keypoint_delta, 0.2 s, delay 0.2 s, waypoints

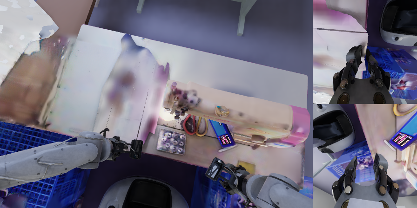R 297 784 -85, -18 98 11, 54 1 84, 49. L -107 862 15, 28 96 4, -13 8 -99, 10. Camera 916, 5 97 24, 100 -5 0

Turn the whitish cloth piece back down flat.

R499500500498500497503499505 L500522498503500507500501488
